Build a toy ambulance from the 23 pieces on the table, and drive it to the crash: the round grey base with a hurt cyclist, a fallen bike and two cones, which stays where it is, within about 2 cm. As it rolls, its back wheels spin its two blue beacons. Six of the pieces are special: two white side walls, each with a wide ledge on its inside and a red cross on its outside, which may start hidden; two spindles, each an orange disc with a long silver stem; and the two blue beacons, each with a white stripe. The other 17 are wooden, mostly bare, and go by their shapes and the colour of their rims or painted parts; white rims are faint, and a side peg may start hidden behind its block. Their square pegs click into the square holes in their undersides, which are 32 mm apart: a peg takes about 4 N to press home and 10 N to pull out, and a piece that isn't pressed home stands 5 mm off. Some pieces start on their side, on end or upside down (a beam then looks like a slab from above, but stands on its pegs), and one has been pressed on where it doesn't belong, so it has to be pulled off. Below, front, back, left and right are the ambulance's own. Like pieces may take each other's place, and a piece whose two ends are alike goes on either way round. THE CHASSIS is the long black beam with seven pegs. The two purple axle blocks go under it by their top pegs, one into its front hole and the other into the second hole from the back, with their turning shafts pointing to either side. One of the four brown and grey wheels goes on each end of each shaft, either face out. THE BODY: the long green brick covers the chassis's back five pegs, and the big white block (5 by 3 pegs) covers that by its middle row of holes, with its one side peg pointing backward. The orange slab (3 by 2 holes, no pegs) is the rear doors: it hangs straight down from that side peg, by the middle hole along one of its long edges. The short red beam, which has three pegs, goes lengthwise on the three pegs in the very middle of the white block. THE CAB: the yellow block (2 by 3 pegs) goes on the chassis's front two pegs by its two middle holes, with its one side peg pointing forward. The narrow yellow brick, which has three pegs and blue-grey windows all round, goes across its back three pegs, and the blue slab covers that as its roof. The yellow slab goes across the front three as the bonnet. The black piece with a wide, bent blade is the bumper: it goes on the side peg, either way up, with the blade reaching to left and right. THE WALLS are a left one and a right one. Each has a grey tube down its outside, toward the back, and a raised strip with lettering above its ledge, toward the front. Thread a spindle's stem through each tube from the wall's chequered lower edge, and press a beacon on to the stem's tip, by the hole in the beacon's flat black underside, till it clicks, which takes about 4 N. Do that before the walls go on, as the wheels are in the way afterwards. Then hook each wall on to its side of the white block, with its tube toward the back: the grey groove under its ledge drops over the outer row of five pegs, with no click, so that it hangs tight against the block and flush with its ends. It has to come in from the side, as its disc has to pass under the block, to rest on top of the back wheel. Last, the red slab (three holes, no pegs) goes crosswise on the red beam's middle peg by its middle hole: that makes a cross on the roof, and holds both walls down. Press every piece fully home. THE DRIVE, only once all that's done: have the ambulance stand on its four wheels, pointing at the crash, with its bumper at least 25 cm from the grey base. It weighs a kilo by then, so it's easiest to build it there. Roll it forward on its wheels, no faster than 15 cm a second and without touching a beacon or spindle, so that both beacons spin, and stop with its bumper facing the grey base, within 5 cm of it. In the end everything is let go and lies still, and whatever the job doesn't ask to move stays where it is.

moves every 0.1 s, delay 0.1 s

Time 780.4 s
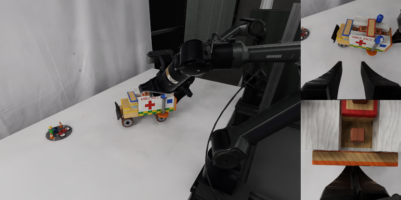C528 R530609440462592489472500596000 L508567387468569565589499545034

R473493492
R473493492
R473493492
R473493491
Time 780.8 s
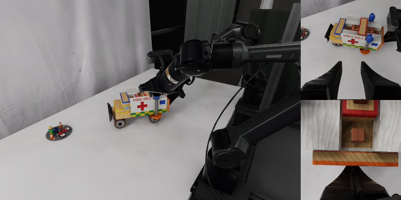C528 R522609438462592489472500596000 L508567387468569565589499545034

R473493492499500502500
R473493492
R473493492
R473493492
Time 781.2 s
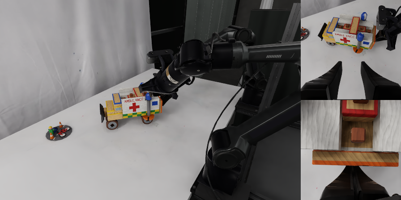C528 R513609435461591488472500596000 L508567387468569565589499545034

R473493492
R474492492
R474492492
R475492492
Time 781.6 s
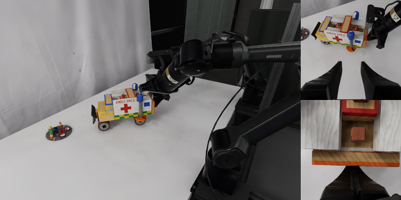C528 R506609433461591488472501596000 L508567387468569565589499545034

R476492492
R483492494
R486492495
R487492496
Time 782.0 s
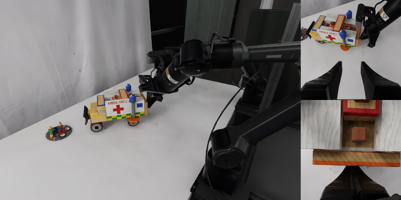C528 R499609431461591488472501596000 L508567387468569565589499545034

R490493497
R490493497
R490492497
R492492498
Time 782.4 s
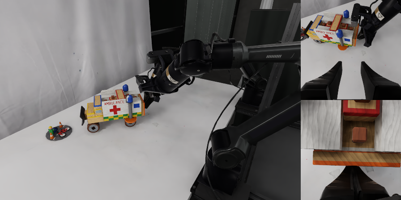C528 R496609430462592488472501596000 L508567387468569565589499545034

R491492498
R492493497
R491492497
R492492498
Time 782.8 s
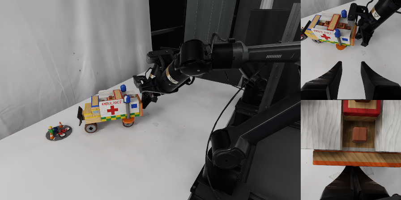C528 R493609429462592488472501596000 L508567387468569565589499545034

R494492498
R497493499
R498492499
R498492499
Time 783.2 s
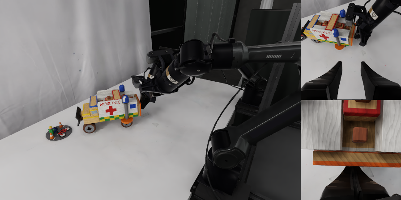C528 R493609429462592488472501596000 L508567387468569565589499545034

R498493499
R498493499
R498493499
R498493499
R498495500
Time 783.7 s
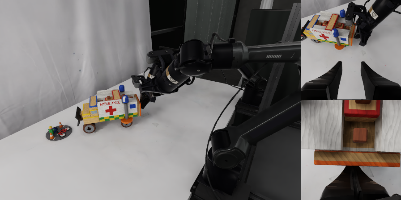C528 R492608429461591488472501596000 L508567387468569565589499545034

R499497500
hold
hold
R510501502
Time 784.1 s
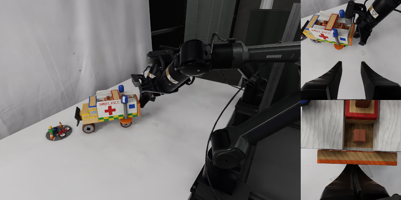C528 R492607429461591488472501596000 L508567387468569565589499545034

R519502502
R528499505
R532494507
R536480509499500501540
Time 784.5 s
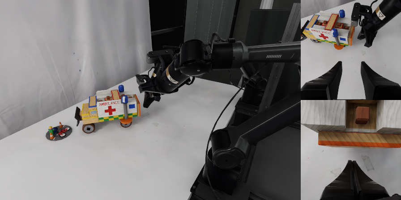C528 R500607430462592488472501596000 L508567387468569565589499545034

R538467510499499501540
R539458511499499501540
R540455512499500501529
R539460513499500499516
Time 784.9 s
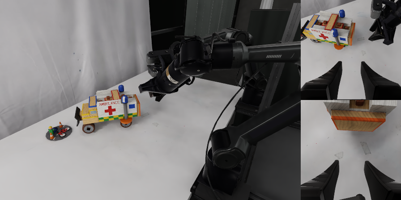C528 R512594433459591488471500596054 L508567387468569565589499545034

R538466513500500498506
R526482510
R515494506
R507503504
